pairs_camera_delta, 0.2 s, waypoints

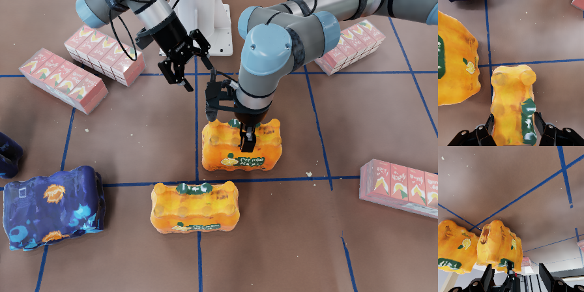R -46 -173 734, 51 67 54, 56 -74 38, 87. L 63 -31 729, -5 42 91, 1 -91 42, 80. Camera 791, 5 -42 -90

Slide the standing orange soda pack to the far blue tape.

R: rotation rx=-0.1 ry=+0.2 rz=-0.1 grip=+1 | L: position x=+0 y=+1 z=-2 rotation rx=-0.1 ry=+0.2 rz=+0.4 grip=+8
